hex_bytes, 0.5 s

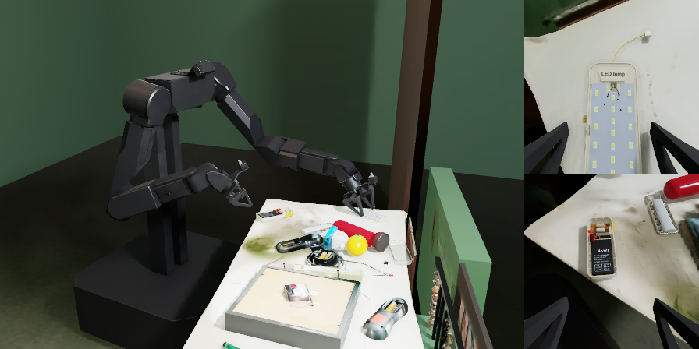R -60 703 1666, 69 68 24, 33 0 -94, 85. L 393 784 1758, 47 80 -39, -65 1 -76, 80. Base. Camera 803, 0 34 94, 100 0 0

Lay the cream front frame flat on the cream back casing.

8008008008008008002487EB7F18458068117FD340800800800
